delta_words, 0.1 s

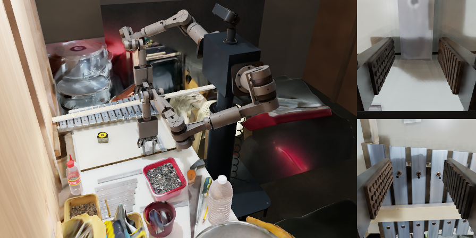R -189 941 1581, 0 100 1, -94 1 -34, 49. L -152 1076 1285, -1 100 0, 94 1 34, 43. Camera 1103, 0 56 83, 100 0 0

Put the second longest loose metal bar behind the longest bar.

R right 2 down 1 near 3 tipaway 0 open 1 L open 2
